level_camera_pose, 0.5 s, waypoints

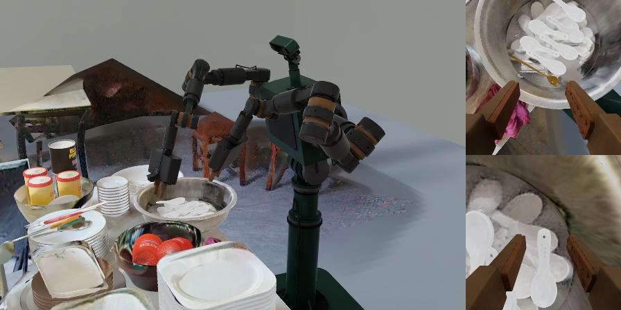R -267 736 1618, -22 96 -17, -61 0 79, 33. L -58 614 1486, -41 89 20, 44 0 90, 36. Base. Camera 834, 0 34 94, 100 0 0
R433684654478596483439500579033 L485653622459589520544500590036 B500500500

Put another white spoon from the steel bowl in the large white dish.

R434691654478596483438500579031 L485654622459589520544499590036
